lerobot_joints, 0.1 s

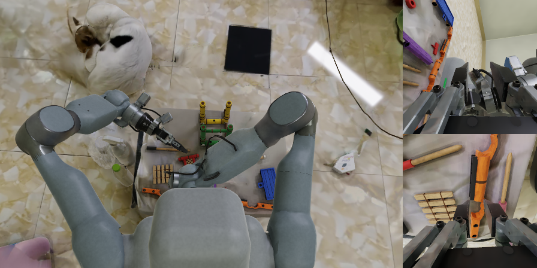R joints 35 82 -91 123 -66 40 -36, 230 94 52, 8 25 -96, -100 5 -7, 20. L joints -38 -57 120 -77 -109 32 85, 348 48 188, -54 -81 -20, -24 -8 97, 29. Camera -4 -2 1285, 35 -1 -94, -1 -100 0
{"right_j1.pos": 35.3, "right_j2.pos": 81.9, "right_j3.pos": -90.8, "right_j4.pos": 123.4, "right_j5.pos": -66.1, "right_j6.pos": 39.7, "right_j7.pos": -36.2, "right_grip.pos": 20, "left_j1.pos": -38.1, "left_j2.pos": -56.9, "left_j3.pos": 120.0, "left_j4.pos": -76.5, "left_j5.pos": -109.0, "left_j6.pos": 31.8, "left_j7.pos": 85.5, "left_grip.pos": 29}

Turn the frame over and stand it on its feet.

{"right_j1.pos": 43.2, "right_j2.pos": 78.2, "right_j3.pos": -96.3, "right_j4.pos": 124.8, "right_j5.pos": -69.9, "right_j6.pos": 39.5, "right_j7.pos": -30.7, "right_grip.pos": 19, "left_j1.pos": -38.1, "left_j2.pos": -56.9, "left_j3.pos": 120.0, "left_j4.pos": -76.5, "left_j5.pos": -109.0, "left_j6.pos": 31.8, "left_j7.pos": 85.5, "left_grip.pos": 30}
